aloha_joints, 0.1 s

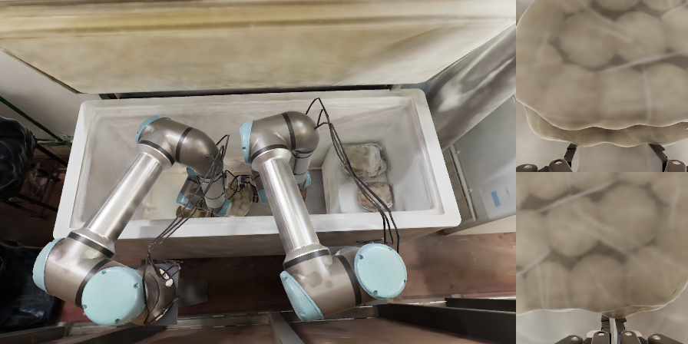R joints 104 5 89 -175 -83 112, 414 -37 88, -17 9 -98, 97 -18 -18, 7. L joints 65 10 89 -188 -105 -108, 436 132 76, -13 -23 -96, -98 18 9, 68. Camera -16 -27 1529, 36 -2 -93, -9 -100 -1
[1.137, 0.167, 1.555, -3.284, -1.839, -1.880, 0.77, 1.812, 0.086, 1.552, -3.059, -1.453, 1.947, 0.08]

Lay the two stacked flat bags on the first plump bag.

[1.153, 0.151, 1.569, -3.289, -1.848, -1.858, 0.77, 1.837, 0.071, 1.545, -3.051, -1.439, 1.967, 0.08]
